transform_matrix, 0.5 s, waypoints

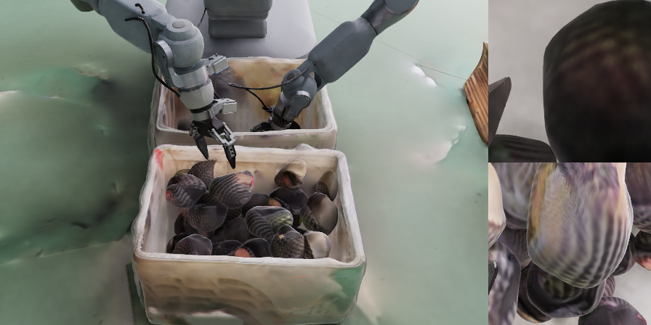R 611 -47 327, 26 27 -93, 68 63 37, 100. L 272 85 59, -16 -28 -95, -2 96 -28, 92. Camera 1452 -21 1149, -72 3 -70, 2 100 2
right matrix: -0.684 0.681 0.262 0.611 0.729 0.630 0.266 -0.047 0.016 0.373 -0.928 0.327; gripper: 0.100
left matrix: -0.987 -0.017 -0.161 0.272 0.029 0.959 -0.283 0.085 0.159 -0.284 -0.946 0.059; gripper: 0.092

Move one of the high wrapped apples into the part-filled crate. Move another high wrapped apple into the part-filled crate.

right matrix: -0.684 0.681 0.262 0.618 0.729 0.630 0.266 -0.041 0.016 0.373 -0.928 0.305; gripper: 0.101
left matrix: -0.986 -0.022 -0.167 0.273 0.026 0.960 -0.278 0.088 0.166 -0.279 -0.946 0.082; gripper: 0.101
